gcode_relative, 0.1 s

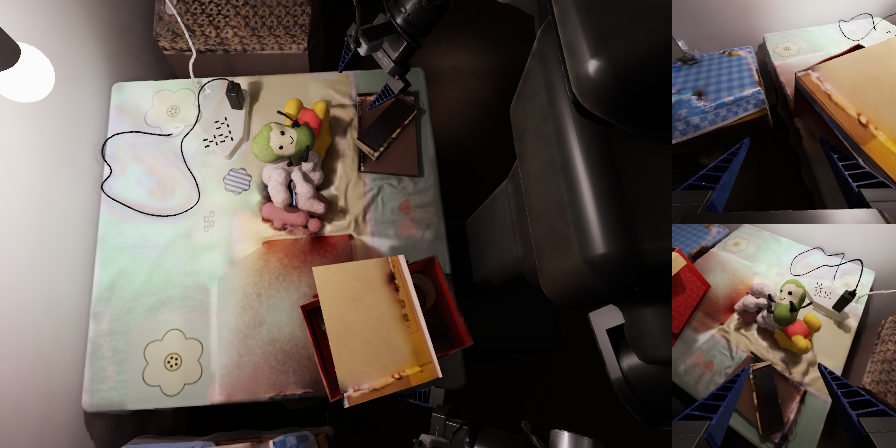R 261 -320 173, 58 32 -74, 52 -86 3, 99. L 236 321 111, 78 -21 -59, -26 -96 0, 103. Camera 331 194 956, -2 -28 -96, -100 6 0

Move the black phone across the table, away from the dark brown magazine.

T1 G91 G1 X-12.0 Y-3.2 Z-9.4 A-0.4 B0.7 C1.6 S97.7
